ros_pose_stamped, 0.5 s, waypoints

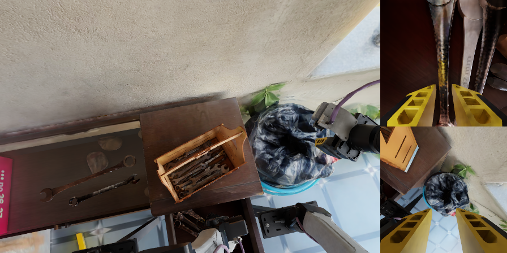R 221 -360 251, 38 11 -92, 70 -69 21, 40. L 12 -47 -122, -3 -2 -100, -74 68 0, 25. Camera 141 6 758, 31 -6 -95, -19 -98 0
right_pose: {position: {x: 0.2207, y: -0.3604, z: 0.2512}, orientation: {x: 0.896, y: 0.395, z: 0.200, w: 0.029}}
right_gripper: {position: 0.0398}
left_pose: {position: {x: 0.0125, y: -0.0473, z: -0.1220}, orientation: {x: 0.402, y: -0.915, z: 0.005, w: 0.017}}
left_gripper: {position: 0.0252}

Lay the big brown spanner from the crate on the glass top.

right_pose: {position: {x: 0.2206, y: -0.3604, z: 0.2511}, orientation: {x: 0.896, y: 0.395, z: 0.201, w: 0.028}}
right_gripper: {position: 0.0399}
left_pose: {position: {x: 0.0134, y: -0.0481, z: -0.1217}, orientation: {x: 0.405, y: -0.914, z: 0.007, w: 0.015}}
left_gripper: {position: 0.0148}
